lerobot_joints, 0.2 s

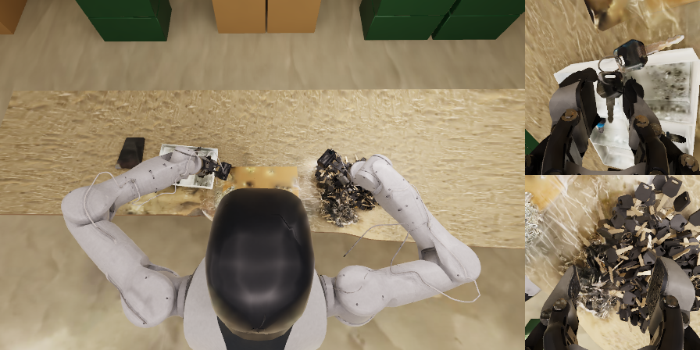R joints -16 -13 18 -111 -11 -14 66, 410 -301 152, 26 26 -93, 75 -66 3, 68. L joints -14 -42 32 -96 60 -35 -20, 473 213 86, 27 -22 -94, -88 33 -34, 23. Camera 68 -20 1160, 33 1 -94, 0 -100 -1
{"right_j1.pos": -15.7, "right_j2.pos": -13.0, "right_j3.pos": 17.8, "right_j4.pos": -110.8, "right_j5.pos": -10.8, "right_j6.pos": -14.1, "right_j7.pos": 66.0, "right_grip.pos": 57, "left_j1.pos": -14.1, "left_j2.pos": -41.8, "left_j3.pos": 32.0, "left_j4.pos": -95.7, "left_j5.pos": 59.9, "left_j6.pos": -35.3, "left_j7.pos": -19.8, "left_grip.pos": 19}

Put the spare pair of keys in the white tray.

{"right_j1.pos": -15.7, "right_j2.pos": -13.0, "right_j3.pos": 17.8, "right_j4.pos": -110.8, "right_j5.pos": -10.8, "right_j6.pos": -14.1, "right_j7.pos": 66.0, "right_grip.pos": 57, "left_j1.pos": -14.9, "left_j2.pos": -38.8, "left_j3.pos": 33.0, "left_j4.pos": -97.0, "left_j5.pos": 63.9, "left_j6.pos": -35.4, "left_j7.pos": -17.3, "left_grip.pos": 0}
